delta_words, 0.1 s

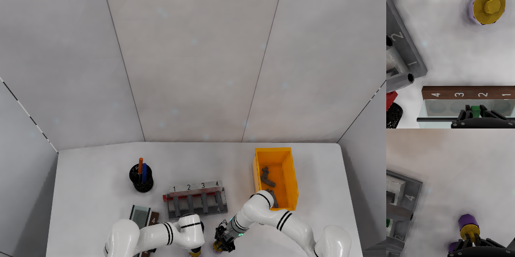R 92 1300 248, -30 94 -17, 48 0 -88, 13. L -156 1297 264, -47 88 8, -18 0 -98, 16. Camera 1359, 0 88 48, 100 0 0

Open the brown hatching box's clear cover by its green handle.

R right 2 down 2 near 1 tipaway 0 close 13 L tipaway 0 close 3
